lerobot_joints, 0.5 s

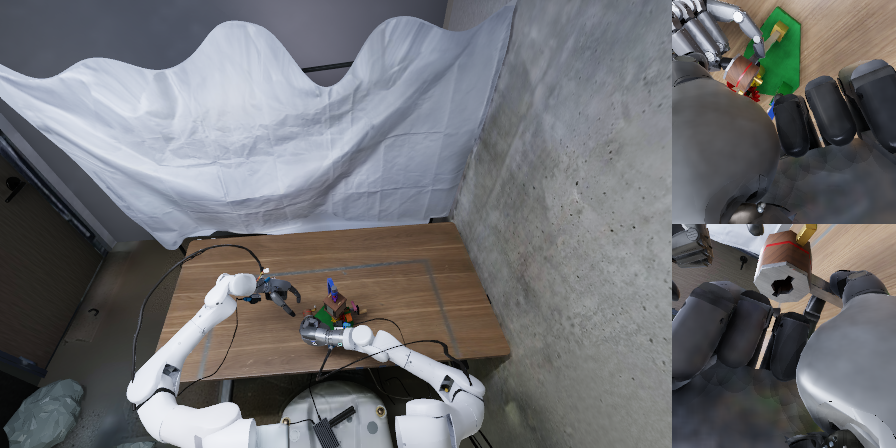R joints -36 -48 -52 -122 -142 21 -16, 466 77 123, 95 26 -17, 25 -96 -8, 8, tips -63 -157 216, -64 -172 217, -31 -144 124, -10 -148 121, 4 -149 111. L joints 7 63 48 -114 -8 19 -57, 469 131 214, -51 -31 -80, 86 -11 -50, 77, tips -63 119 229, -63 210 230, -23 143 133, -4 147 129, 11 154 118. Camera -90 -40 1311, 67 -1 -75, -6 -100 -3
{"right_j1.pos": -36.3, "right_j2.pos": -47.9, "right_j3.pos": -51.7, "right_j4.pos": -122.0, "right_j5.pos": -141.7, "right_j6.pos": 21.3, "right_j7.pos": -16.2, "right_grip.pos": 8, "right_thumb_x.pos": -63.4, "right_thumb_y.pos": -156.6, "right_thumb_z.pos": 215.7, "right_index_x.pos": -63.9, "right_index_y.pos": -172.2, "right_index_z.pos": 216.6, "right_middle_x.pos": -31.4, "right_middle_y.pos": -143.9, "right_middle_z.pos": 124.3, "right_ring_x.pos": -10.0, "right_ring_y.pos": -148.2, "right_ring_z.pos": 121.3, "right_little_x.pos": 4.3, "right_little_y.pos": -149.5, "right_little_z.pos": 110.8, "left_j1.pos": 7.4, "left_j2.pos": 63.2, "left_j3.pos": 47.6, "left_j4.pos": -113.5, "left_j5.pos": -7.9, "left_j6.pos": 19.1, "left_j7.pos": -56.5, "left_grip.pos": 82, "left_thumb_x.pos": -62.9, "left_thumb_y.pos": 118.9, "left_thumb_z.pos": 228.6, "left_index_x.pos": -62.5, "left_index_y.pos": 209.7, "left_index_z.pos": 229.5, "left_middle_x.pos": -22.8, "left_middle_y.pos": 143.2, "left_middle_z.pos": 133.2, "left_ring_x.pos": -3.5, "left_ring_y.pos": 147.1, "left_ring_z.pos": 129.3, "left_little_x.pos": 10.6, "left_little_y.pos": 154.3, "left_little_z.pos": 117.6}

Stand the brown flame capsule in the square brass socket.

{"right_j1.pos": -36.5, "right_j2.pos": -47.5, "right_j3.pos": -52.2, "right_j4.pos": -120.9, "right_j5.pos": -142.4, "right_j6.pos": 20.5, "right_j7.pos": -16.5, "right_grip.pos": 0, "right_thumb_x.pos": -63.6, "right_thumb_y.pos": -156.4, "right_thumb_z.pos": 215.8, "right_index_x.pos": -63.9, "right_index_y.pos": -172.1, "right_index_z.pos": 216.6, "right_middle_x.pos": -31.4, "right_middle_y.pos": -144.0, "right_middle_z.pos": 124.1, "right_ring_x.pos": -9.9, "right_ring_y.pos": -148.0, "right_ring_z.pos": 121.6, "right_little_x.pos": 4.2, "right_little_y.pos": -149.7, "right_little_z.pos": 110.6, "left_j1.pos": 7.4, "left_j2.pos": 63.2, "left_j3.pos": 47.6, "left_j4.pos": -113.5, "left_j5.pos": -7.9, "left_j6.pos": 19.1, "left_j7.pos": -56.5, "left_grip.pos": 83, "left_thumb_x.pos": -62.7, "left_thumb_y.pos": 119.5, "left_thumb_z.pos": 228.6, "left_index_x.pos": -62.4, "left_index_y.pos": 209.5, "left_index_z.pos": 229.6, "left_middle_x.pos": -22.8, "left_middle_y.pos": 143.3, "left_middle_z.pos": 133.0, "left_ring_x.pos": -3.5, "left_ring_y.pos": 147.1, "left_ring_z.pos": 129.3, "left_little_x.pos": 10.5, "left_little_y.pos": 154.5, "left_little_z.pos": 117.4}
